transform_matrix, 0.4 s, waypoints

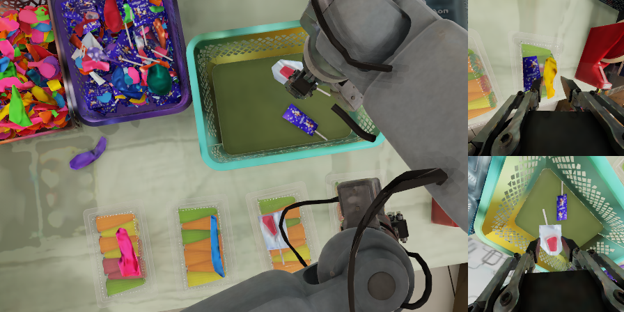R 665 -153 91, 10 6 -99, -65 76 -2, 43. L 412 -239 63, 6 -38 -93, -2 -93 37, 36. Camera 506 -12 783, 7 -1 -100, -19 -98 0
right matrix: -0.754 -0.649 0.096 0.665 -0.647 0.760 0.061 -0.153 -0.113 -0.016 -0.994 0.091; gripper: 0.043
left matrix: 0.998 -0.019 0.058 0.412 0.004 -0.927 -0.375 -0.239 0.061 0.375 -0.925 0.063; gripper: 0.036

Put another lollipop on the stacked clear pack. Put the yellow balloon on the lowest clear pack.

right matrix: -0.754 -0.650 0.096 0.665 -0.647 0.760 0.060 -0.153 -0.112 -0.017 -0.994 0.091; gripper: 0.000
left matrix: 0.998 -0.017 0.059 0.411 0.006 -0.927 -0.375 -0.236 0.061 0.375 -0.925 0.070; gripper: 0.037
